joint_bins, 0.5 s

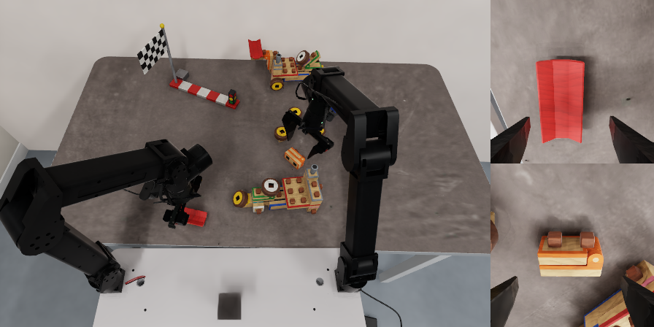R joints 9 125 104 -76 -12 58, 382 -209 71, -17 19 -97, -77 -64 0, 83. L joints -46 89 57 -56 -1 -122, 183 118 68, 1 -1 -100, 97 -23 1, 64. Camera -142 -32 836, 52 -1 -86, 0 -100 1

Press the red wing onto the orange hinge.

128 128 128 128 128 128 243 119 127 127 126 126 119 186
